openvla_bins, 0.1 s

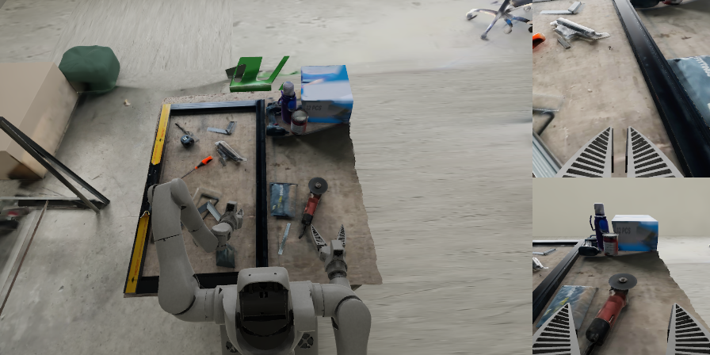R 263 216 1268, 0 -61 79, 100 -1 -2, 119. L -140 163 1462, 12 -20 97, 98 16 -9, 16. Camera 1417, -2 -51 -86

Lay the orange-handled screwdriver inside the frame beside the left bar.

128 128 128 128 128 128 253 112 118 135 130 125 122 29
